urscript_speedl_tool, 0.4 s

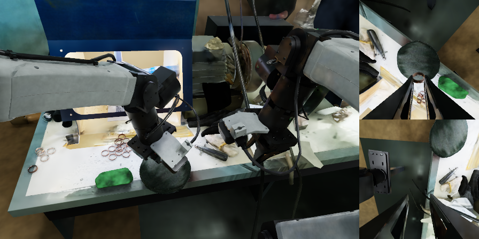R 193 364 303, -13 99 -5, -30 1 95, 43. L -12 446 344, 25 97 9, -64 23 -73, 22. Camera 549, 6 67 74, 100 -9 0

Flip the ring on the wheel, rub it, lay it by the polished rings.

speedl(in_tool([-0.011, -0.006, -0.004, 0.00, -0.07, 0.00]), a=5) # right
rq_move(140) # right
speedl(in_tool([0.012, -0.026, 0.096, -0.46, -0.30, 0.16]), a=5) # left
rq_move(205) # left
